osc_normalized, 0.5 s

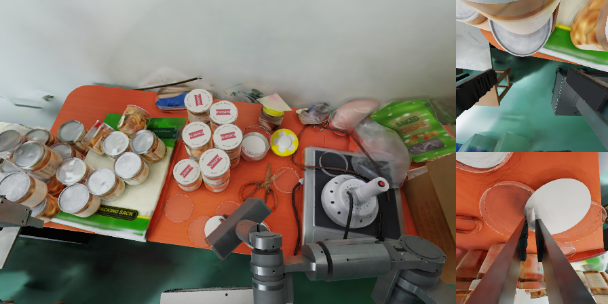R 411 -1 34, 28 25 -93, -65 76 1, 10. L 405 537 119, -2 0 -100, 1 -100 0, 96. Camera 289 2 781, 42 -3 -91, -4 -100 1

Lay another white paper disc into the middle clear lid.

[0.014, 0.012, 0.335, -0.001, 0.001, -0.012, 0.92, 0.000, 0.000, 0.000, 0.000, 0.000, 0.000, -1.00]
